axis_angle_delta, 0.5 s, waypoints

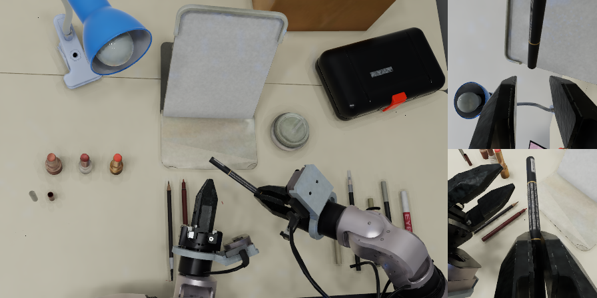R 303 -34 135, 42 69 -58, 83 -56 -6, 9. L 315 48 124, 96 -14 23, 22 -10 -97, 28. Camera 142 206 874, 29 -23 -93, -2 -97 23

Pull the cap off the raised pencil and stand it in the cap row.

right gripper: 0.0
left position: 2.6 -1.9 0.7; rotation: -0.84 0.36 -0.40 0.6; gripper: 0.0
